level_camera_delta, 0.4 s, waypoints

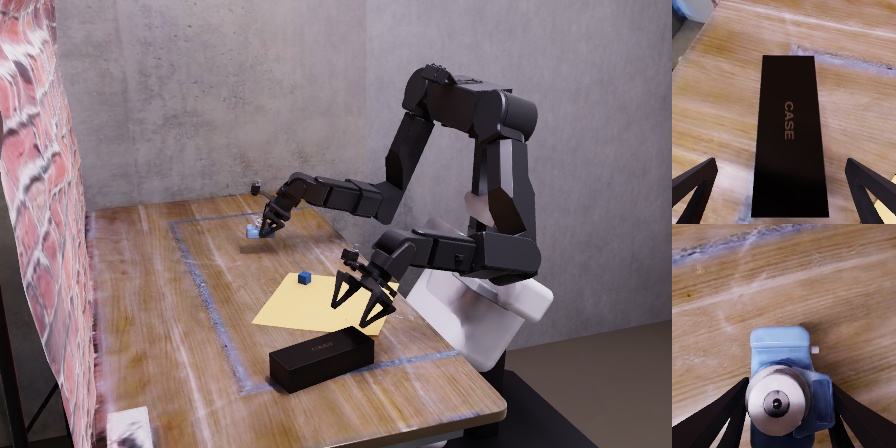R -210 719 1923, -61 80 -3, -5 0 100, 55. L 28 672 1310, -59 70 -40, -56 0 83, 98. Camera 791, 0 34 94, 100 0 0

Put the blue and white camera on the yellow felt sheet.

R569504415501445499460 L500500500500500500501
